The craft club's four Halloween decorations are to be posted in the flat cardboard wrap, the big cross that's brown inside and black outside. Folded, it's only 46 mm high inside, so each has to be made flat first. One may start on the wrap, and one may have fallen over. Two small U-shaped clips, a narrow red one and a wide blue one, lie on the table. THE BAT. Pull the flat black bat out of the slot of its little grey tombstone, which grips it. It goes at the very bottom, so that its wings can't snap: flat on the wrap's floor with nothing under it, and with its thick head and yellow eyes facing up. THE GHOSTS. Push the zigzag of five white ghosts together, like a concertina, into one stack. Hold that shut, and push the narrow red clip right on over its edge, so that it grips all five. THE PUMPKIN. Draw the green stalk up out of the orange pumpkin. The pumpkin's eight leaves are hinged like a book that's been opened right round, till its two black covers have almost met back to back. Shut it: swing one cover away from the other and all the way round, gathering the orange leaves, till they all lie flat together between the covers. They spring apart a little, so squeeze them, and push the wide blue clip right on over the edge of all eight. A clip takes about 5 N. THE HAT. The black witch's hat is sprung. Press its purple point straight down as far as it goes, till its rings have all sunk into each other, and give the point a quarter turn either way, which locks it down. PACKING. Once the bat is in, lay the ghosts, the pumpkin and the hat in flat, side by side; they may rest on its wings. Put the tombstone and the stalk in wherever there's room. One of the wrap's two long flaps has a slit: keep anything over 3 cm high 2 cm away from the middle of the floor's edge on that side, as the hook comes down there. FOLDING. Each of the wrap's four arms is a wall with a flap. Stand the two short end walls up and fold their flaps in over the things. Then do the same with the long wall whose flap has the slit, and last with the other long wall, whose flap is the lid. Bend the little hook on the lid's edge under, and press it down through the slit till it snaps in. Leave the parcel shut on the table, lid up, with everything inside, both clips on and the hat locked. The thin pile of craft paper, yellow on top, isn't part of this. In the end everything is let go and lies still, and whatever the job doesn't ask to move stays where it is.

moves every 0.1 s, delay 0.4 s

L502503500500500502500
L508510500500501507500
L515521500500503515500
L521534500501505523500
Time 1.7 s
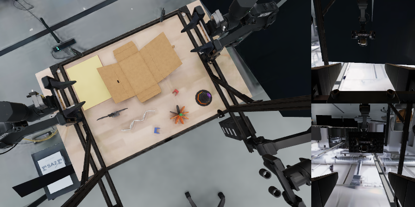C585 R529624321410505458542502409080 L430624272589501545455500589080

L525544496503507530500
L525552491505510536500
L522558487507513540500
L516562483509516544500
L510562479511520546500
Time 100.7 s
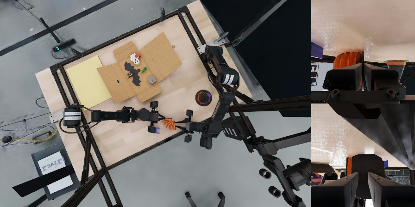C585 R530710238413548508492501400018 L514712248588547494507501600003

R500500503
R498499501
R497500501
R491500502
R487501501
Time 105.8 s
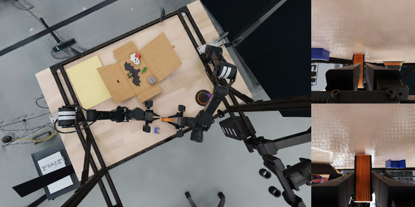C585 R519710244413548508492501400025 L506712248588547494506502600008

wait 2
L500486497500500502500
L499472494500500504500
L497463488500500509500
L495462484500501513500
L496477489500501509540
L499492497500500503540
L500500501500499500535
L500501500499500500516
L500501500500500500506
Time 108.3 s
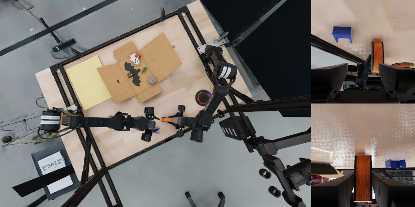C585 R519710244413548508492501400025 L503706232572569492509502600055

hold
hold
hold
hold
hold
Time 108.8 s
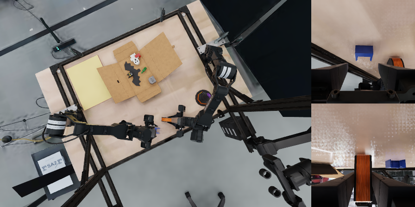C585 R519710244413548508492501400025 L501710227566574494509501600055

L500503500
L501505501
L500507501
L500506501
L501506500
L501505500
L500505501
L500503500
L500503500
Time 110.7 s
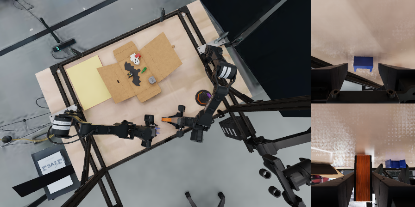C585 R519710244413548508492501400025 L501716228566574494508501600055

hold
hold
hold
L500500500500500500460
L500500500500500500460
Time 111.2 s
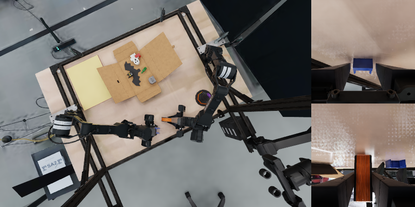C585 R519710244413548508492501400025 L501717228566574494508501600046

L500500500500500500467
L500500500500500500467
L500500500500500500467
hold
hold
hold
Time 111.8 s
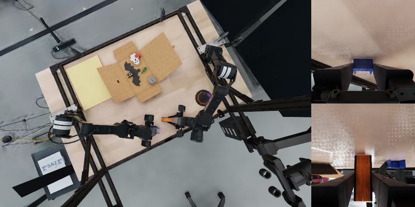C585 R519710244413548508492501400025 L501717228566574494508501600034

hold
R498482502500497498490 L499483503501498498490
R496465504501495496490 L498467506501496496490
R493461506502491492490 L496464511501491491490
R492467507502488488490 L493471516502487487490
R491471508503486486490 L492475518502485486490
R492471508502486487490 L493473518502485486490
R492470509502486487490 L493472518502485486490
R492470509502486487490 L492473519502485487490
R492470508502486487490 L492473518502486487490
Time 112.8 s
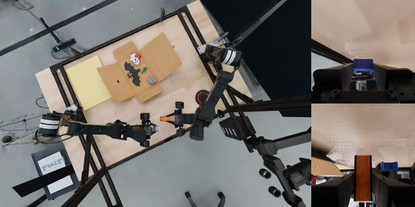C585 R515696246420560498505504400025 L499704233576565505495498600034

R492469509502486487490 L492472518502486486490
R492469509503485487490 L492472518503485486490
R492469509503486487490 L492472518502485486490
R496481505501491492490 L495484510501491492490
R499494501500497497490 L498494504500497497490
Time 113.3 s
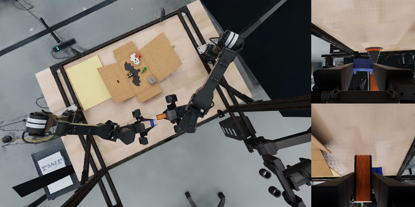C585 R510680251441579483531504405025 L496689243585543530468498595034

R501502499
hold
hold
hold
hold
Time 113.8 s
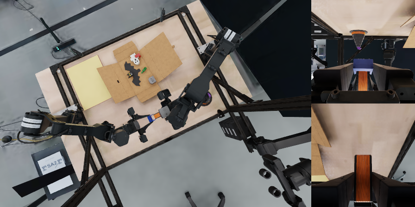C585 R508672253454586479544501410025 L494682247585532542455501589034

L504497502
L507493505
L509493505
L509494504
L508496503
L508495504
L508494504
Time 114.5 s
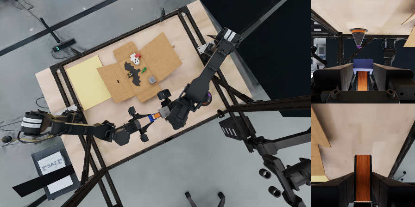C585 R508672253454586479544501410025 L496680249585531542455502589034

L508494504
L508494505
L509494504
L506496503
L503497503
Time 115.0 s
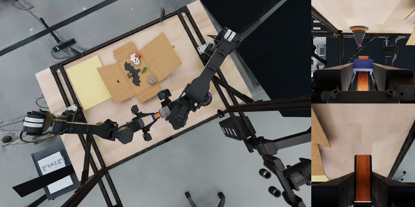C585 R508672253454586479544501410025 L500677250585532542455502589034

R497500501 L501496502
R497500500 L501496502
R498500500 L501497503
R498499500 L501497502
R497500501 L501497502
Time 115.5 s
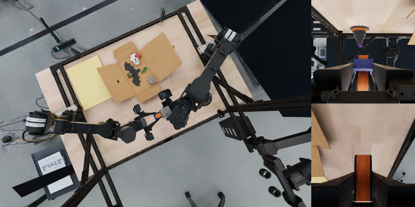C585 R510672254455587479544501410025 L502677251585533541456501590034

R497500500 L501497502
R498500500 L500498501501500498514
R498500500 L498498501500500498505
R497500500 L497499500
L496503498
L497502499
L499501499500500500515
L500501500500500500515
L500500499500500500510
hold
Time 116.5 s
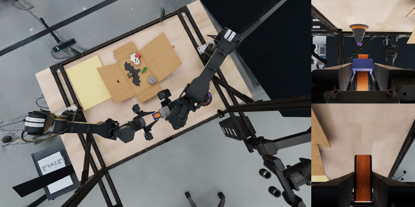C585 R508672253453586479543501410025 L501677251585531542456502590039

hold
hold
hold
R500500500506496504490 L500501501500500501500
R500500500513492507490 L500501501499500502500
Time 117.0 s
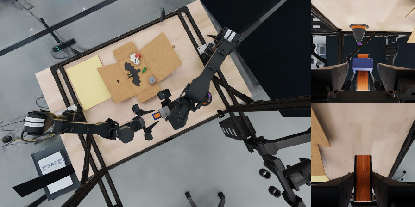C585 R508672253454586479543501410025 L501677251585531542456502590054

R500500500516490508490 L500500500499500503500
R500500501516490508490
R500500500516490507490 L500500500499500502500
R500500500516490508490 L499500500498500503500
R500500500516490508490 L499500500498500503500
R499500500516490508490 L500500500499500503500
R500500500516490507490 L500500501
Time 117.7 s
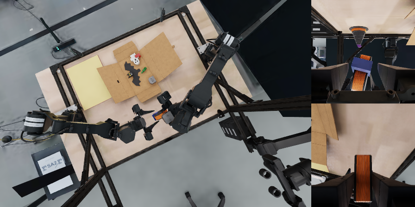C585 R508672253446584490554525420025 L501677251584534542455501589054

R500500500516490508490 L500501500499500503500
R500500500516490508490 L500501500498500503500
R500500500516490508490 L500500500498500503500
R500501500516490508490
R499500501516490508490 L499500500499500502500
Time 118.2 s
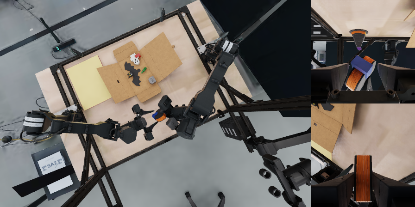C585 R508672253435576502562555444025 L500677251583539541455501589054

R499500501517490508490 L499500500498500502500
R500500500516490508490 L499501500498500503500
R500501500516490508490 L500500500499500503500
R500501500516490507490 L500499500499500503500
R500500500516490507490 L500500500498500503500
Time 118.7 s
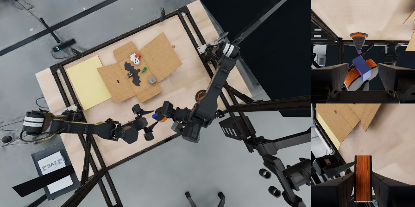C585 R508672253424565509561575473025 L500678250581543540455501589054

R500500500516490508490 L500500500498500503500
R500500500516491508490 L500500500498500503500
R500500500516490508490 L499501501499500503500
R500500500510494505490 L499501501499500502480
R500500500504498502490 L499501500500500501480
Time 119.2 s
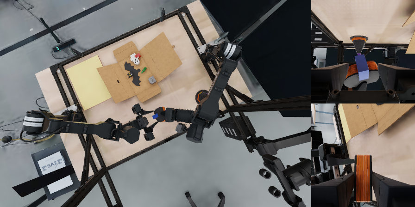C585 R508672253415552511552585506025 L500678250579548539455501589054

L500499501500499500487
hold
hold
hold
hold
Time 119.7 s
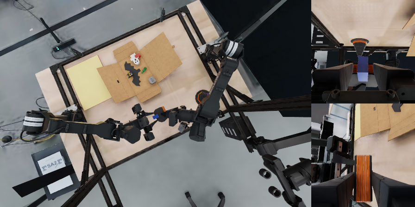C585 R508672253411544510545586523025 L500679250578550538456501590036

L500500501500500500465
L500500500500500500465
L500500500500500500478
L500499500500500500483
L500499500500500500483
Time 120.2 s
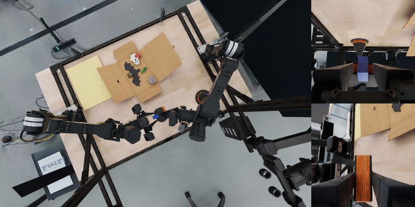C585 R508672253410543510544587523025 L500679250578550538456501590023

L500500500500500500483
hold
hold
hold
hold
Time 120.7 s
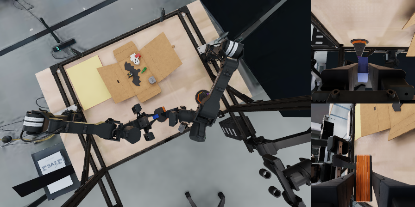C585 R508672253410543510544587523025 L500679250578550538456501590018

hold
hold
hold
hold
R500500500500500500518
R500501500500500500518
R500500500500500500516
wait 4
R503498500
R506497500
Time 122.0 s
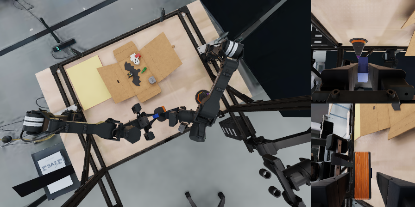C585 R508672253411544510545586523042 L500678250578550539455501589018

R508496499
R507496499
R506497499
R506497500
R505496500
R505497500
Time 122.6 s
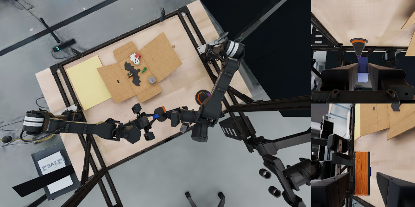C585 R511671253411544510545586524042 L500678250578550539455501589018

R504497500
R504497499
R504497499
R504497500
R504498500
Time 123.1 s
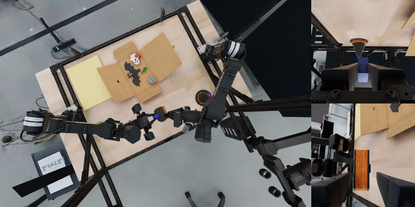C585 R514670253411544510545586524042 L500678250578550538455501589018

R504497499
R504498499
R504498500
R504498500
R503498500
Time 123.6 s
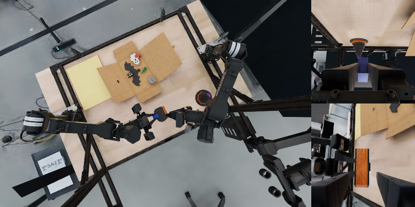C585 R516668252410543510545586523042 L500678250578550538455501589018

hold
hold
hold
hold
R501494502
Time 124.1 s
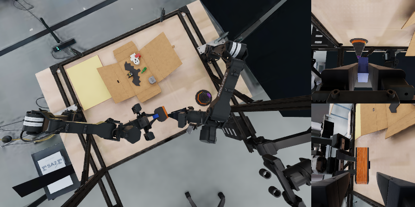C585 R517668252410543510544586523042 L500678250578550538455501589018

R503489505
R504487506
R504487506
R504487506
R504486506
R505486506
R504487506
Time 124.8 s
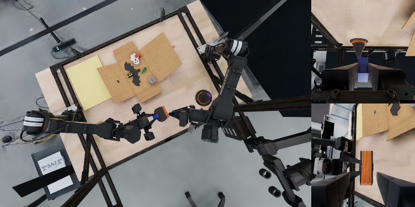C585 R518663254410543510544586523042 L500678250578550538455501589018

R503493503 L499496503500500501490
R501498501 L497493505500499502490
L496491505501499503490
L496492504
L498492504501500502490
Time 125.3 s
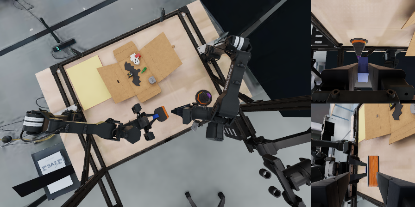C585 R520657257410543510544587523042 L500678250577550538455501589018

L498494505
L498495504500500502490
L498496503500499502490
L497496502
L498496502500500501490
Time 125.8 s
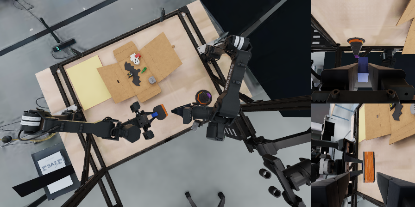C585 R520657257410543510544587523042 L498674253575553540454498589018

L499496502500500502490
L498496503
L498496503
L499497502501500501490
L499496502
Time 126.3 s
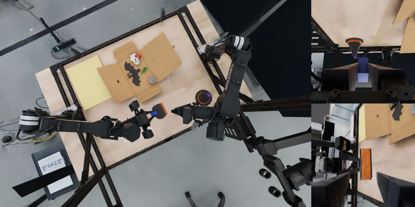C585 R520657257410543510544587523042 L497672254573555540454497589018

L498496503500500502490
L498497503
L499496502500500501490
L499497502501499501490
L499497501
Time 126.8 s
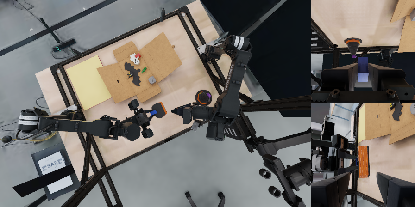C585 R520657257410543510544587523042 L497670255572556540454496589018

hold
hold
hold
L500502504500500501490
L499509517500500504490
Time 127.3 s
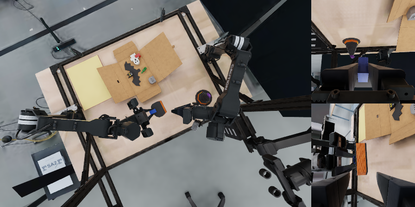C585 R520657257410543510544587523042 L496669256571557541453495588018

L495518535500499507490
L490526552500498510490
L484533563500498513490
L475537572498498514490
L466540577496498514490
L457540576494498513490
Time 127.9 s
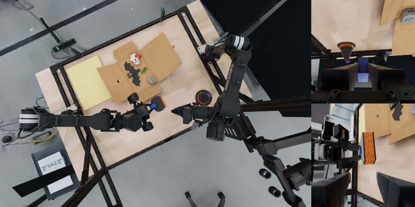C585 R520657257410543510544587523042 L495673266567562542453492588018

L449539572492498511490
L443537566491497509490
L441534558491497506490
L443530547491498504490
L446525537492498502490
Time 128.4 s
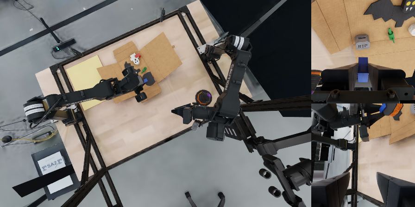C585 R520657257410543510544587523042 L476693306548579539451487586018

L454519527493499500490
L466515518495499499490
L480508510497499499490
L492504503
L498501500
